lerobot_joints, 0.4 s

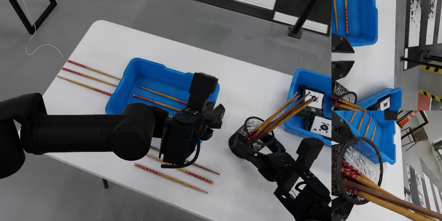R joints -3 -17 11 -106 -29 42 20, 515 -55 94, 64 66 -41, 55 -75 -36, 86. L joints -49 44 -70 -119 96 14 65, 513 59 177, 76 -17 -63, -9 -98 15, 16. Camera 136 43 835, 42 18 -89, 40 -92 0
{"right_j1.pos": -3.2, "right_j2.pos": -16.9, "right_j3.pos": 10.7, "right_j4.pos": -105.9, "right_j5.pos": -29.2, "right_j6.pos": 41.6, "right_j7.pos": 19.8, "right_grip.pos": 81, "left_j1.pos": -48.6, "left_j2.pos": 43.7, "left_j3.pos": -69.6, "left_j4.pos": -119.0, "left_j5.pos": 95.6, "left_j6.pos": 14.2, "left_j7.pos": 65.3, "left_grip.pos": 15}

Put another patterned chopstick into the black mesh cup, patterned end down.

{"right_j1.pos": -3.2, "right_j2.pos": -16.9, "right_j3.pos": 10.7, "right_j4.pos": -105.9, "right_j5.pos": -29.2, "right_j6.pos": 41.6, "right_j7.pos": 19.8, "right_grip.pos": 42, "left_j1.pos": -42.2, "left_j2.pos": 52.7, "left_j3.pos": -62.0, "left_j4.pos": -119.8, "left_j5.pos": 107.4, "left_j6.pos": 3.4, "left_j7.pos": 71.0, "left_grip.pos": 15}
